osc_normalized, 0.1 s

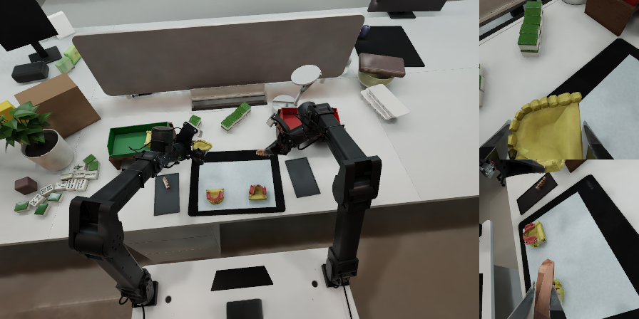R 393 -131 170, -3 82 -57, 80 -33 -51, 14. L 451 114 144, 56 -56 -61, -71 -71 0, 58. Camera -86 -1 887, 53 -3 -84, -9 -100 -2

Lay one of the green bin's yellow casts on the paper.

[0.000, 0.000, 0.000, 0.000, 0.000, 0.000, 0.78, -0.021, -0.065, -0.018, -0.003, 0.005, -0.060, -0.20]
